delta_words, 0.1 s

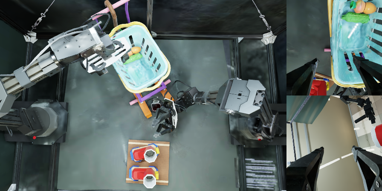R 36 698 -30, -68 -44 -58, 17 68 -71, 49. L -112 619 201, 4 100 4, 85 -5 52, 59. Camera 866, -1 99 15, 100 1 0

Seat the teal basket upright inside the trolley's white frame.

R right 6 up 22 near 10 tipaway 0 open 1 L right 0 tipaway 0 open 1
